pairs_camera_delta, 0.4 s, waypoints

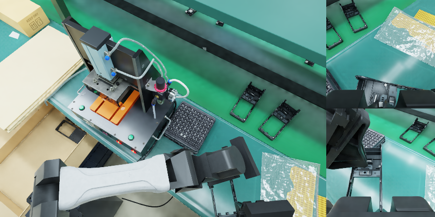R 215 282 558, -8 -44 90, 100 -6 6, 3. L 166 188 591, 66 16 73, 26 87 -42, 12. Camera 745, 0 -44 -90

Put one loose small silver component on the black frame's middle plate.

R: position x=+0 y=+0 z=+0 grip=-3 | L: position x=-6 y=-9 z=-22 rotation rx=+0.0 ry=-0.1 rz=+0.0 grip=+1
